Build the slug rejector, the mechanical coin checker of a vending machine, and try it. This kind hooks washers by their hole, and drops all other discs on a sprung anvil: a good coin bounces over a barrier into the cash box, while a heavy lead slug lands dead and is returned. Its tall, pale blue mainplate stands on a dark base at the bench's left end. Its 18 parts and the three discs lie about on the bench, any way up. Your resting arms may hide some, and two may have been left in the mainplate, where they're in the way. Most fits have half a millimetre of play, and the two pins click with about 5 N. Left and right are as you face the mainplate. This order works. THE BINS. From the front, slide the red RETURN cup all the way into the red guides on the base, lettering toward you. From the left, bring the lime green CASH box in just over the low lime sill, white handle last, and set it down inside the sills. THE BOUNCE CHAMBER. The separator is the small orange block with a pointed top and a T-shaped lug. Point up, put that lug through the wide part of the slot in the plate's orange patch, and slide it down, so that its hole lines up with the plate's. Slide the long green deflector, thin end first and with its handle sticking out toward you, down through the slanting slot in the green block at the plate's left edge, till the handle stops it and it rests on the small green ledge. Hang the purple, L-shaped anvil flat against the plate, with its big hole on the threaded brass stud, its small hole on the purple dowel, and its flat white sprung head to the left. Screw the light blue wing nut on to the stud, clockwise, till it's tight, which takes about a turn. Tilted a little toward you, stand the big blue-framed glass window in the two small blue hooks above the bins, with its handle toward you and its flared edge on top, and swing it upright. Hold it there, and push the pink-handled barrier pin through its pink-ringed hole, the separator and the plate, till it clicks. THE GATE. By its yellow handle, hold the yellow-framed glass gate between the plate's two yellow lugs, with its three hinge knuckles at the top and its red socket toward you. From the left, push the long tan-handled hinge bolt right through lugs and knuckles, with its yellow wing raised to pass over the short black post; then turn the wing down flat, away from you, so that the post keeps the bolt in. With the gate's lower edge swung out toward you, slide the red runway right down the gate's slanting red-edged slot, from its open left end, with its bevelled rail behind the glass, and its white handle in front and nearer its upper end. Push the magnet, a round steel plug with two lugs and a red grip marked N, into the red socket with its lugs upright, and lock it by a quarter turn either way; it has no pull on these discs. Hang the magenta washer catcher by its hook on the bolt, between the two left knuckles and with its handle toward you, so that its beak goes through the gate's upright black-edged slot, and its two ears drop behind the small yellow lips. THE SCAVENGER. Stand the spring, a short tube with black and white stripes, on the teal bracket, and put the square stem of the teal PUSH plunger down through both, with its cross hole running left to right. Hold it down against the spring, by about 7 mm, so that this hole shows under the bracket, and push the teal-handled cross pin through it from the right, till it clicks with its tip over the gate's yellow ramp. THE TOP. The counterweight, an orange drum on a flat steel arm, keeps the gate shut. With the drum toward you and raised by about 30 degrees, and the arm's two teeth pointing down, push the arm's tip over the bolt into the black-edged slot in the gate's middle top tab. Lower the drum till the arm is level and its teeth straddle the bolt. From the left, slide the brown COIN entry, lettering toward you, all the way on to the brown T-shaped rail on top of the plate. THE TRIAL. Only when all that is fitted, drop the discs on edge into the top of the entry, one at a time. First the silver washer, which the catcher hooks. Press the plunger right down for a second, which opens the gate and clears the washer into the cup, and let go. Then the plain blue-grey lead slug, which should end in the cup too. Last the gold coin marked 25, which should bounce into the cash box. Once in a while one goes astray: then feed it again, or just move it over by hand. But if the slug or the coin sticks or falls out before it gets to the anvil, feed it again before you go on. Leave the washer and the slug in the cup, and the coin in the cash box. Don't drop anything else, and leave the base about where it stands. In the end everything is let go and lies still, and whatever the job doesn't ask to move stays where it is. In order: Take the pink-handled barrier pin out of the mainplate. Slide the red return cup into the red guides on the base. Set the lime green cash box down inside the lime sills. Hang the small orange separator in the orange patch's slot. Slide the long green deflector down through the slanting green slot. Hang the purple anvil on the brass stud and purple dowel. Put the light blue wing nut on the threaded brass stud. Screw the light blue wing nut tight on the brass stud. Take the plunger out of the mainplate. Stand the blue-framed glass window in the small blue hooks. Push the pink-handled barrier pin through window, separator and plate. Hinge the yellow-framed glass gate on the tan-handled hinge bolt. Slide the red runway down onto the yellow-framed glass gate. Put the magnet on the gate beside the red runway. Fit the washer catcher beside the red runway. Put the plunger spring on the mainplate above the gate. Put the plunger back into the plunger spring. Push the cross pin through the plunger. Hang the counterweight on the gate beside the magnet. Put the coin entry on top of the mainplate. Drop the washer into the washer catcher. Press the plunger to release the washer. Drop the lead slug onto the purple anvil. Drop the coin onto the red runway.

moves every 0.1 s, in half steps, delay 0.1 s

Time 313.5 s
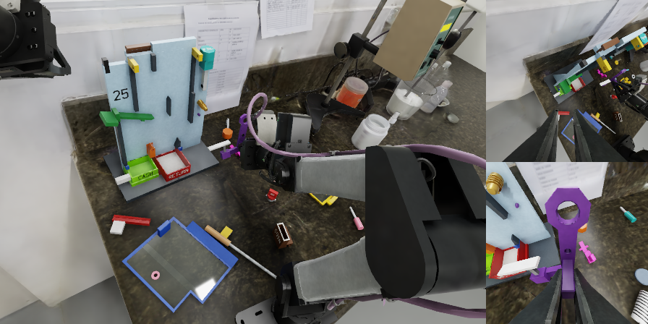C548 R520623369456552573588511545012 L446568339519577560595470509017

R441454503548472496490
R447460509540478499490
R451460515537484502490
R456466515532486502490
